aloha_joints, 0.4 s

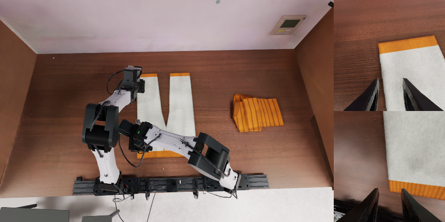R joints 63 120 88 -48 -11 65, 167 154 52, -10 24 -97, -3 -97 -24, 31. L joints -10 122 75 -3 -2 -2, 526 167 45, 65 -8 -75, -12 -99 0, 32. Camera 27 30 901, 36 -2 -93, -3 -100 1
[-0.174, 2.123, 1.316, -0.044, -0.031, -0.030, 0.34, 1.093, 2.098, 1.536, -0.838, -0.194, 1.142, 0.33]

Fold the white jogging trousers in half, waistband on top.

[-0.159, 2.129, 1.350, -0.033, -0.022, -0.033, 0.35, 1.082, 2.113, 1.562, -0.830, -0.199, 1.159, 0.34]
